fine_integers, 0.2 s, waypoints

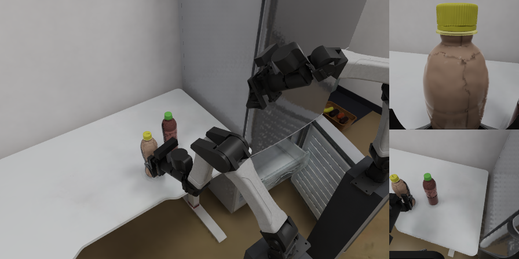R 342 69 361, 79 21 -58, 29 -96 5, 74. L 541 374 76, 96 24 -10, 24 -97 1, 51. Camera -139 645 913, 60 -42 -68, -58 -82 -1
34196,6873,36077,-26760,-4298,-13975,7400,54099,37446,7629,-22045,-2828,-19893,5146

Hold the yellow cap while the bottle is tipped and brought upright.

34232,6718,36471,-26747,-4141,-14107,7400,53611,36963,7267,-22491,-2484,-19642,1222
